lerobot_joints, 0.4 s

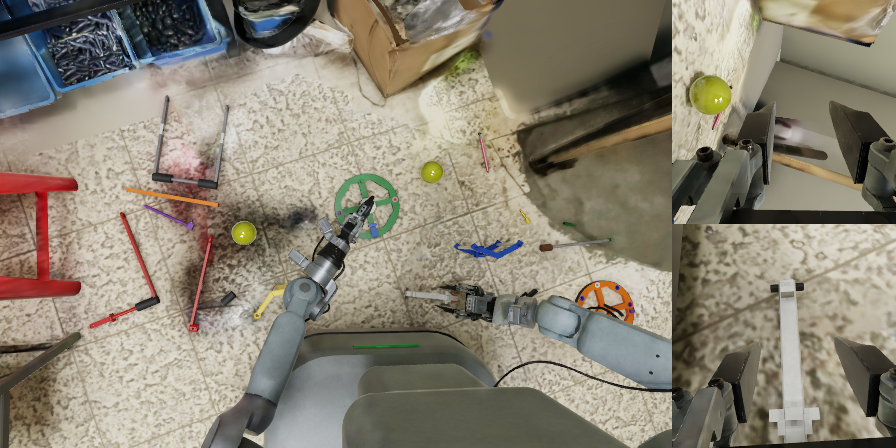R joints -56 24 -50 89 13 20 -14, 132 -188 63, 8 70 -71, 99 -11 0, 51. L joints 80 -71 -4 -77 -108 18 29, 391 27 168, 80 -59 -10, 25 18 95, 35. Camera 293 200 1105, 5 -9 -100, -1 -100 9
{"right_j1.pos": -55.8, "right_j2.pos": 24.1, "right_j3.pos": -50.2, "right_j4.pos": 88.9, "right_j5.pos": 13.1, "right_j6.pos": 20.2, "right_j7.pos": -14.0, "right_grip.pos": 50, "left_j1.pos": 80.0, "left_j2.pos": -70.9, "left_j3.pos": -4.1, "left_j4.pos": -77.2, "left_j5.pos": -107.7, "left_j6.pos": 18.1, "left_j7.pos": 29.2, "left_grip.pos": 35}

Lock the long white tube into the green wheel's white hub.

{"right_j1.pos": -55.8, "right_j2.pos": 26.6, "right_j3.pos": -50.2, "right_j4.pos": 87.4, "right_j5.pos": 12.7, "right_j6.pos": 19.3, "right_j7.pos": -13.9, "right_grip.pos": 50, "left_j1.pos": 80.0, "left_j2.pos": -70.9, "left_j3.pos": -4.1, "left_j4.pos": -77.2, "left_j5.pos": -107.7, "left_j6.pos": 18.1, "left_j7.pos": 29.2, "left_grip.pos": 35}
